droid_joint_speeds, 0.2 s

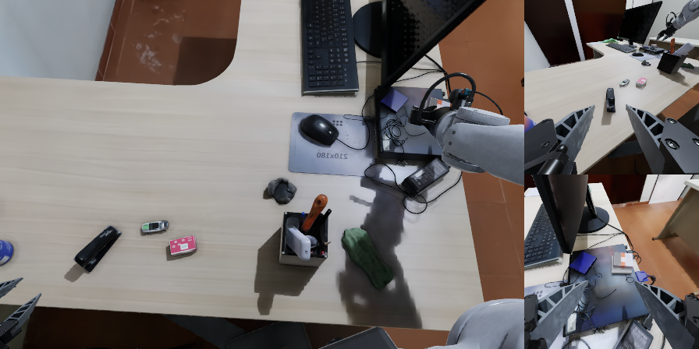R joints 5 -4 -44 -102 119 -3 -39, 408 -511 113, 54 -38 -75, -57 -82 0, 73. L joints 125 -33 -112 -77 -38 -13 -68, 312 398 126, 54 -69 -48, -79 -61 0, 49. Camera 104 10 836, 38 -13 -92, -32 -95 0

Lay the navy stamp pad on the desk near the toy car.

[0.07, -0.30, -0.08, 0.11, 0.33, -0.23, -0.18, 0.13, 0.00, 0.00, 0.00, 0.00, 0.00, 0.00, 0.00, 0.40]
